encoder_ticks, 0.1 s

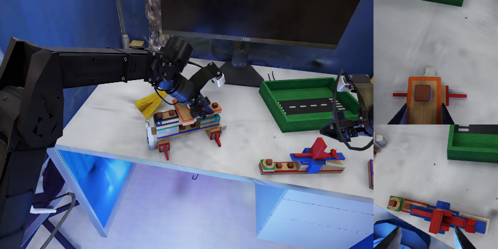R joints -22 71 58 -49 -25 -27, 303 -334 164, 51 25 -82, 26 -96 -13, 52. L joints -31 128 106 -29 24 31, 441 -65 106, 23 -67 -71, -95 -32 0, 31. Camera -57 8 536, 71 -2 -71, 0 -100 3
1796,2859,2706,1493,1766,1738,52,1691,3508,3250,1720,2320,2399,31

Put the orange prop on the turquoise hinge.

1796,2859,2706,1493,1766,1738,53,1691,3500,3242,1729,2320,2403,0
